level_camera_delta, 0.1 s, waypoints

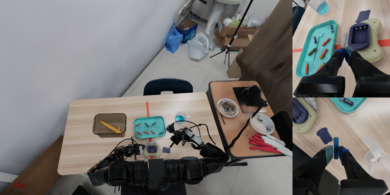R 183 1118 363, -23 96 15, 65 4 76, 9. L -14 1166 330, 81 44 39, 17 46 -87, 0. Camera 1244, 0 85 53, 100 0 0

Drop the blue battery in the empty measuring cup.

R544499513498528497491 L498490512486476495500
